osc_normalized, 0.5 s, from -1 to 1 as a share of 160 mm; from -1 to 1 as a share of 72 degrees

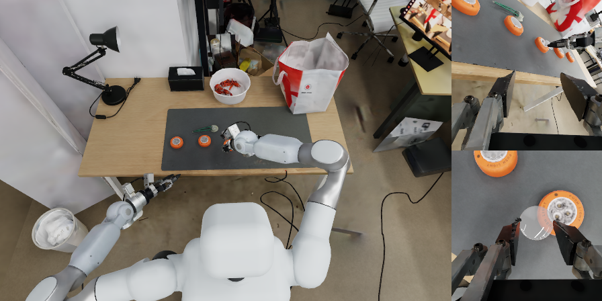R 621 3 56, 43 26 -87, 51 -86 0, 40. L 445 245 110, 68 -65 -34, -31 -68 66, 52. Camera -110 22 1262, 51 -1 -86, -4 -100 -1

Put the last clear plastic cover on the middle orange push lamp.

[0.118, -0.090, -0.008, 0.000, 0.000, -0.002, 0.34, 0.000, 0.000, 0.000, 0.000, 0.000, 0.000, -0.02]
